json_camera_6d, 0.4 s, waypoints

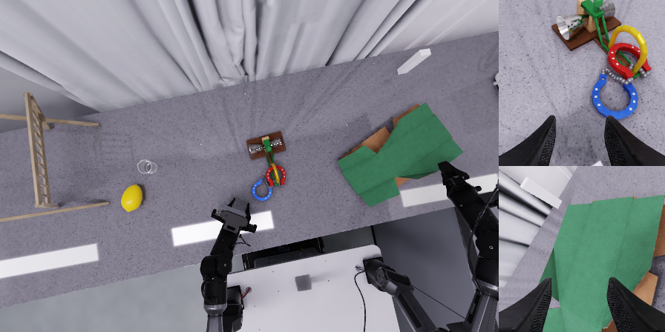R 564 14 659, -1 -77 64, 64 49 59, 53. L -29 127 765, 25 -62 75, 94 35 -3, 43. Camera 867, 0 -8 -100
{"right": {"position": [0.564, 0.014, 0.659], "rotation": [0.772, -0.414, -0.483, 0.636, 0.493, 0.594], "gripper": 0.053}, "left": {"position": [-0.029, 0.127, 0.765], "rotation": [0.238, -0.708, -0.665, 0.938, 0.346, -0.032], "gripper": 0.043}}

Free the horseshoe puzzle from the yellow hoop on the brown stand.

{"right": {"position": [0.610, 0.003, 0.695], "rotation": [0.836, -0.237, -0.495, 0.521, 0.627, 0.579], "gripper": 0.063}, "left": {"position": [0.012, 0.083, 0.770], "rotation": [0.288, -0.694, -0.660, 0.867, 0.482, -0.129], "gripper": 0.035}}
